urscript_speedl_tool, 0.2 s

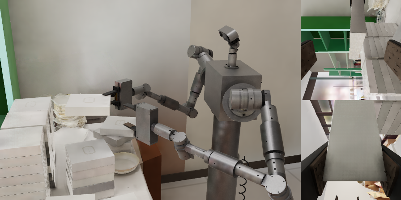R -218 572 1578, -66 -4 -75, -3 100 -4, 41. L -95 546 1314, -68 0 73, 0 100 0, 78. Base. Camera 990, 0 34 94, 100 0 0

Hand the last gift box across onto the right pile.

speedl(in_tool([0.035, 0.058, -0.059, 0.18, 0.30, -0.03]), a=5) # right
rq_move(255) # right
speedl(in_tool([0.000, 0.000, 0.000, 0.00, 0.00, 0.00]), a=5) # left
rq_move(1) # left
set_base([0.000, 0.000, 0.00])
